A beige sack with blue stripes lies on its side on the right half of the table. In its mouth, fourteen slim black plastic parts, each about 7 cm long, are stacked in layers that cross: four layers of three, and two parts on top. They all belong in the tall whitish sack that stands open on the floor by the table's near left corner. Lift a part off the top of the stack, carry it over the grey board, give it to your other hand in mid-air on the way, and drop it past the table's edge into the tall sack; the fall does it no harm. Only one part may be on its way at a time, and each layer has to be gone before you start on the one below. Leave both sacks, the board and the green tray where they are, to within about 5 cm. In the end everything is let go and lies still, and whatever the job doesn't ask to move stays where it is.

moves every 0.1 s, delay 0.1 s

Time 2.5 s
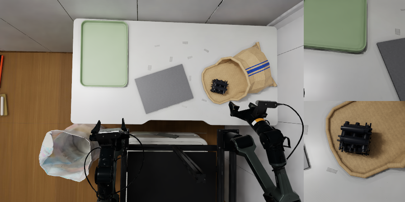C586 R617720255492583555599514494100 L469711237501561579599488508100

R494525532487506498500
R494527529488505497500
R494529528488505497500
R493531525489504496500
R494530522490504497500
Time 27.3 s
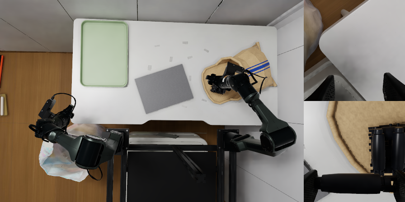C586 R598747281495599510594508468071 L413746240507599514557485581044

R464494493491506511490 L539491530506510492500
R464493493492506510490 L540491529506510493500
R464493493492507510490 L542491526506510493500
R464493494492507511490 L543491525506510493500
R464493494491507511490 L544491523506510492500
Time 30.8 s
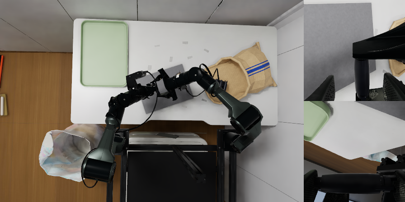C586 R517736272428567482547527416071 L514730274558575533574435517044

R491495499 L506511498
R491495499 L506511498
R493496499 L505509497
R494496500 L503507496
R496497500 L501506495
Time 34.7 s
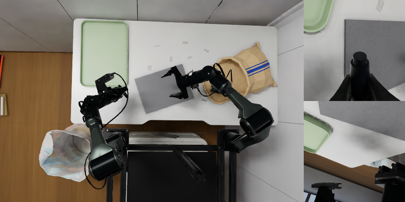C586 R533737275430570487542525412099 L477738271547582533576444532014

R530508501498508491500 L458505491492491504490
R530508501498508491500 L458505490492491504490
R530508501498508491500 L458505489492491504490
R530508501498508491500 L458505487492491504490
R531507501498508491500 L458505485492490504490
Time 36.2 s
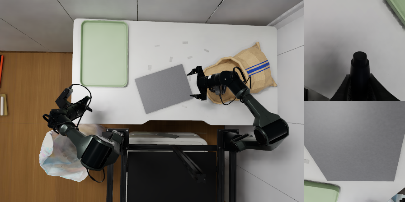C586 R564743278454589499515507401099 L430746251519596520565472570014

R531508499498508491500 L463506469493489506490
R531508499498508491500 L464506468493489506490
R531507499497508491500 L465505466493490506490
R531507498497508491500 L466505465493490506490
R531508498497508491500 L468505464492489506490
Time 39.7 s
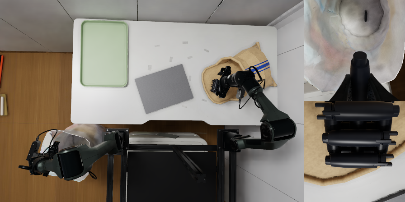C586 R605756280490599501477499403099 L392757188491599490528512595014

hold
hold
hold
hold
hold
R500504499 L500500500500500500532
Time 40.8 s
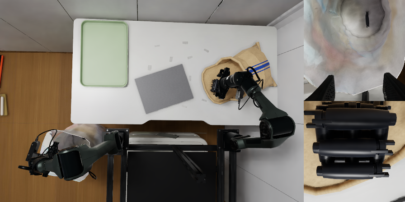C586 R606760279490600499478497402099 L391757187490599489527513595044

R498508502
R497508501
R497508501
R497507502
R497504502
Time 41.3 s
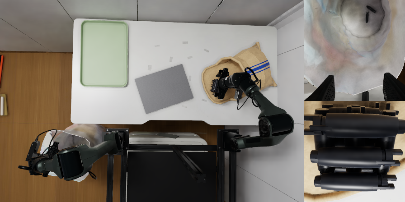C586 R606764279491600500479498402099 L391757187490599489527513595044

R497502502
R497500501
R497500501
R497500501
R497500501
R498500501
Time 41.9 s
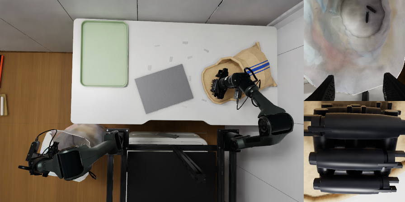C586 R606765279490600500479498402099 L391757187490599489527513595044

hold
hold
hold
hold
R500499500500500500460 L502499507
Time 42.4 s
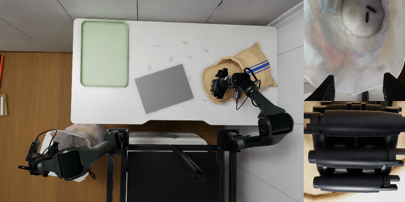C586 R605765279489599500478498402099 L391757187490599489527513595044

R500499500500500500460 L504498514
R500500500500500500460 L508496527501501499500
R500500500500500500460 L512494537502503499500
R500499500500500500460 L516493542503504497500
R500500500500500500460 L518493543503505496500
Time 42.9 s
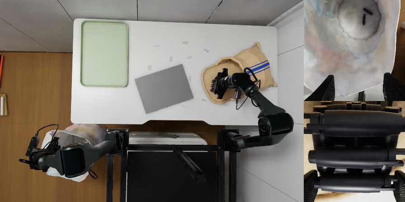C586 R605765279489599500478498402071 L391756195489599490529513595044

R500496500 L521493544505505494500
R500492500 L522493545506506494500
R499484500 L524493544507507493500
R499476500 L525493544507508493500
R494471502 L526493543507509493500
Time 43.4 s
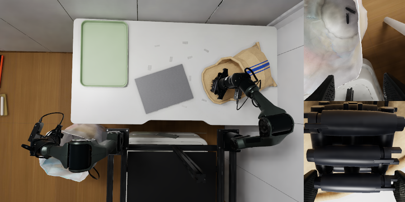C586 R605762278489599499478497402071 L398752213494600497538505592044

R490469502501499501490 L527493543507510493500
R483471501502497502490 L529492542508510493500
R479474500502495503490 L530492541508510492500
R474479500502494505490 L532492539507510492500
R471482499502493507490 L533492539507510492500
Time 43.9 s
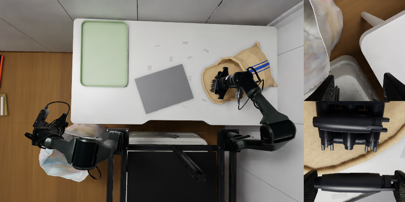C586 R599753279486599500482498402071 L406749229501600507550494587044

R469485499503492508490 L534491538507510493500
R468486499503491509490 L535491537507510493500
R468487500504491509490 L537491535507510492500
R467486500504491510490 L538491534507510492500
R467486501505491510490 L540491532507510492500
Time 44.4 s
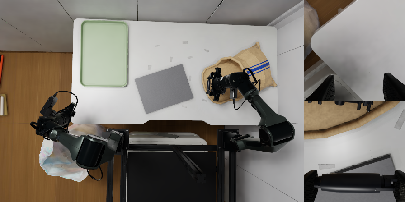C586 R589751277477597499492497400071 L415745243508599514558484580044

R467486502505491510490 L541491531507510492500
R467486503505491510490 L542491529507510492500
R466486503505491510490 L543491527508510492500
R466487503505491510490 L545491525508510493500
R466488502505491509490 L546490524507511493500
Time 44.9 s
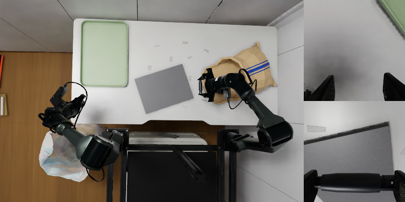C586 R577747275464593498505500400071 L429742255518596521566472570044

R467490502504491509490 L546490522507511493500
R467491502504491509490 L547490521507511492500
R467491502504491509490 L548490518507510492500
R467491501504491510490 L549490517507510492500
R466491501504491510490 L549490515507510492500
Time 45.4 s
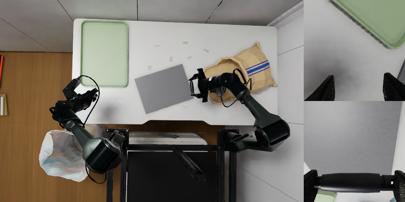C586 R564745275454589497517505402071 L444738264528592527572462558044

R466490501504491510490 L550490513507511492500
R466490501504491509490 L550490511506511492500
R467490501504491509490 L550490509506511493500
R467490501504491509490 L551491507507510493500
R466490500503491510490 L551491506507510492500
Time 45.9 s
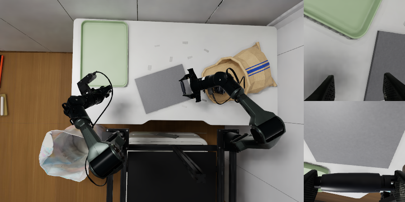C586 R552742274444582494528512405071 L462734269538587530576452543044

R466490500503491510490 L549491505507509492500
R466490499503491510490 L548491505507509493500
R467490497503490510490 L548491503507509494500
R467489496503490510490 L548491502507509494500
R467489495502490509490 L547491500506508494500
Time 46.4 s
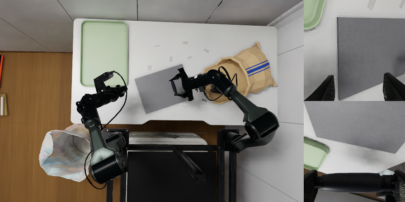C586 R539740274434574490538521410071 L483730272551580531577441527044

R466489495502490509490 L547491499505507495500
R466489495502491508490 L547492498504505495500
R467489495502492508490 L546492497503503496500
R468489495501494506490 L545496498502502497500
R469489495501495505490 L542498499502500497500
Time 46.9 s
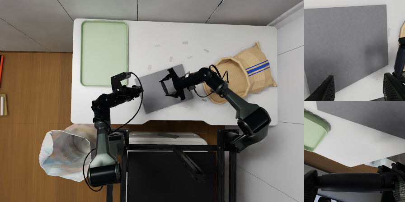C586 R527738273429569485544527414071 L499728271556577531576437517044

R477491496500496503490 L530500499
R481492496 L523505500
R483493496 L520509501
R485493497 L519512501
R487494497 L516512501
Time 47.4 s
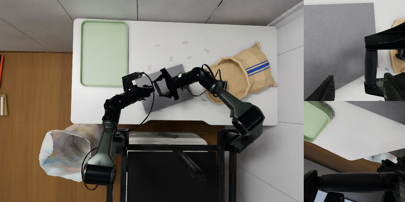C586 R519736273427567483546529416071 L511728273557575533575436515044

R489495497 L512510500
R492495498 L509509499
R493496498 L508510498
R493496498 L508510498
R493497499 L508510498
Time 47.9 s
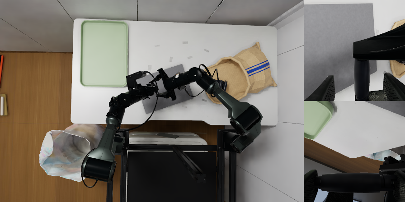C586 R516735272427566483546529416071 L514731274557575533575435517044

R493497499 L507510499
R495497499 L505508498
R496497499 L504506496
R497497499 L503505495
R497497500 L502504495
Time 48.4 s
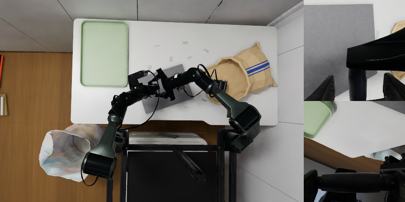C586 R515735272427566483546528416071 L516733275557575533574435517044

R497497500 L502504495
R498497499 L502504495
R498498499 L502503495
R499499499 L501502497
hold
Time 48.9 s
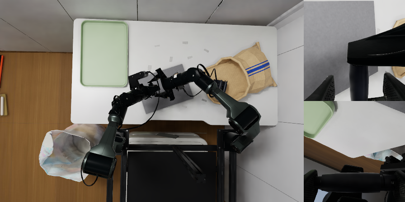C586 R514735272427566483546529416071 L516734274558575532574435517044

hold
hold
hold
hold
L500500500500501500460
L500500500500500500460
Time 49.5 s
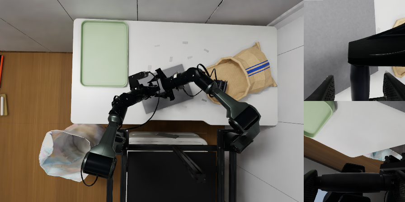C586 R514735272427566482547529416071 L517734274558575532575435516029

L500500500499500500472
L500500500499500500488
L500500500499500500488
L500500501500500500488
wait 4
R502499501500500500530 L494499499
R504499501500500500530 L489498497
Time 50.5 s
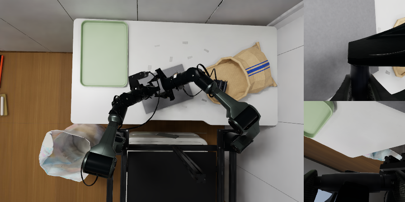C586 R514735272427566482547529416076 L516734274558575532575435517013

R509500502500500500524 L477499495
R514501504500500500505 L469499491
R521501506 L464501490500502501490
R525501505 L462502491
R527500504 L461504492499500502490
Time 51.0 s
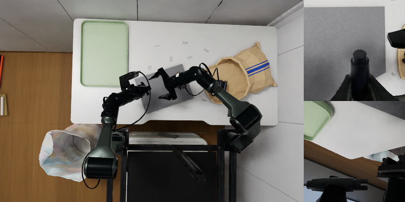C586 R518736273428567482547528416099 L505735274557576533574436519013

R527500503500501500500 L461504493499499502490
R527500502500503499500 L461505493497498503490
R527500501500504498500 L461505492496497503490
R528501501499505497500 L461506492495496503490
R529503503500506495500 L461504493495494504490
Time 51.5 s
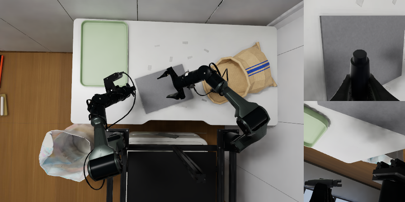C586 R530737274429568483545526414099 L485737272551580533575440528013

R529504503500507493500 L461504493494494504490
R529505504499508492500 L460504492494493504490
R530505504499509492500 L460505491494493504490
R530505504499510492500 L460505490494493505490
R530505504499510491500 L461505488493493505490
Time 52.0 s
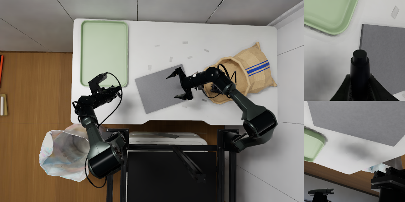C586 R540738274434574487541520411099 L469739270542585532576448539013

R530505505499510491500 L461504487493492504490
R530505505500510491500 L462505485493492504490
R530506504500510491500 L462505484494492504490
R530506504499510492500 L463505483494492504490
R530506504499510492500 L463505482494492504490
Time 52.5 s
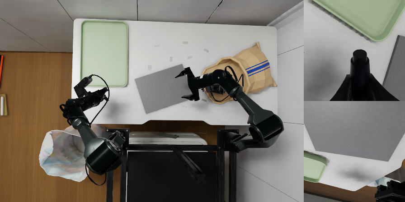C586 R551740275442581492532514406099 L452742265532590528573457553013

R531506504499509492500 L464505480493492504490
R530505503500509491500 L464505479493492504490
R530505503500509491500 L465505477493492504490
R530505503499510491500 L466505475494492505490
R531506503499510491500 L467505474494492505490
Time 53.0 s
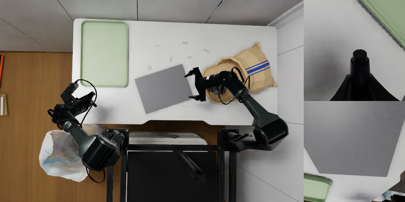C586 R562742275452587496523508403099 L437745257523595523568467566013

R531506503499510491500 L467506474494491505490
R531506502499509492500 L466506473494491506490
R530506502499509492500 L466506472494491506490
R530506501499509492500 L467505470494491506490
R531506501499509491500 L468505469494491506490
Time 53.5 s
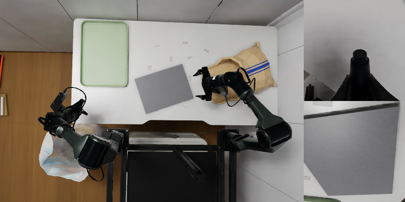C586 R573744277462592499512504401099 L424748246516597516561477576013

R531505500499509491500 L470505468494492506490
R531505500498509491500 L470505467494492507490
R531506499498509491500 L472505465494491507490
R531506498498508491500 L473505464493491507490
R531507497497508491500 L474505464493491506490
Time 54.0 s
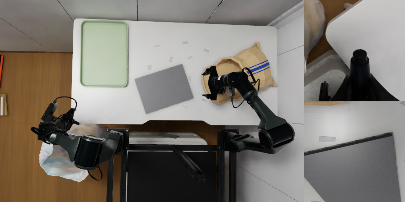C586 R585746278474597502499502400099 L412751231506599508551490586013

R531507497497508491500 L475505463493491506490
R530508497497509491500 L476504462494491507490
R530509497498509491500 L477504462494492507490
R530511497498509491500 L478504461494492507490
R530512498498508492500 L479504460493492507490
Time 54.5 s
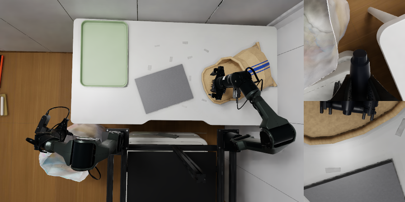C586 R595748278484599501489500401099 L404753217499600501541500591013

R529512499498507492500 L480503460493492506490
R528514499498507493500 L481503459494492506490
R526516499498506494500 L482503460495493505490
R524516499498505495500 L485503463496495505490
R519514499499503497500 L488501472497497504490
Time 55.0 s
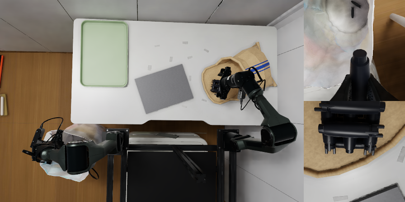C586 R606752278494600500479498402099 L396756200494599492529510595013

R514512499 L490500477498499503490
R511510498 L490500480
R510509498 L491500482
R509509497 L492500484499501502490
R508508497499500498500 L493499487
